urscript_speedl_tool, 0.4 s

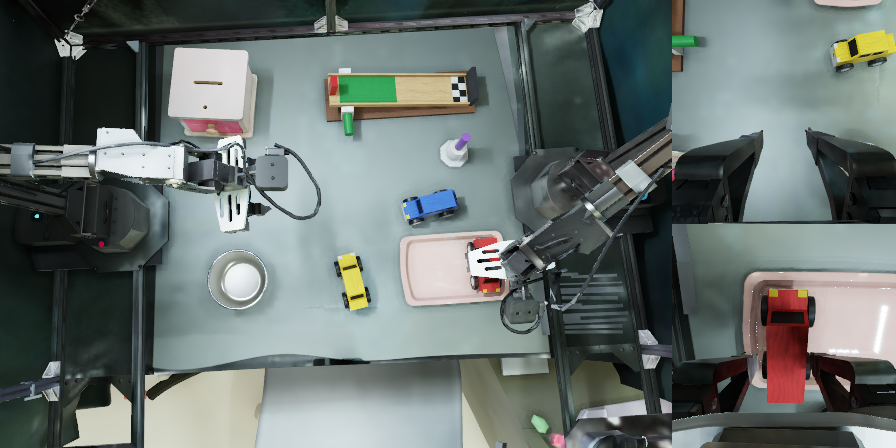R 310 959 99, 1 100 1, -100 1 -9, 45. L -127 836 201, 43 90 2, 6 -1 -100, 37. Camera 1029, 0 98 18, 100 0 0

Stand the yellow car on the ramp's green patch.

speedl(in_tool([0.009, 0.191, -0.056, -0.01, 0.00, -0.14]), a=5) # right
rq_move(36) # right
speedl(in_tool([0.000, 0.000, 0.000, 0.00, 0.00, 0.00]), a=5) # left
rq_move(92) # left
